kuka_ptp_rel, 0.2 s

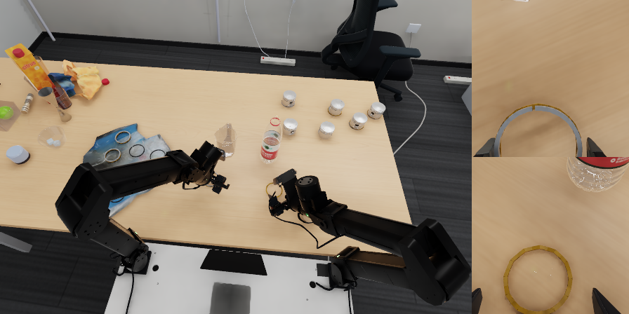R joints 38 67 17 11 2 -2, 246 -127 32, 61 44 -66, 58 -81 0, 72. L joints -39 85 50 -28 -8 -13, 272 110 46, 39 -17 -91, -41 -91 -1, 58. Camera -158 1 867, 54 3 -84, 6 -100 1

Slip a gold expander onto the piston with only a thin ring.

R: PTP_REL {A1 0.34, A2 7.42, A3 0.41, A4 6.69, A5 0.47, A6 0.30}
R: GRIP(72.4)
L: GRIP(45.1)
